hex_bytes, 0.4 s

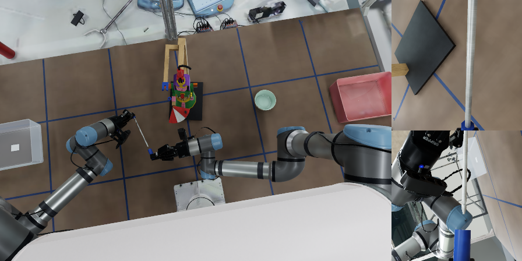R -204 1112 81, -97 2 -23, 10 93 -34, 18. L -339 1199 296, 39 79 48, -55 61 -56, 13. Camera 1347, -1 98 18, 100 1 0

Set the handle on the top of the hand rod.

8866B93108849697B7FEC800800800800800800FF7
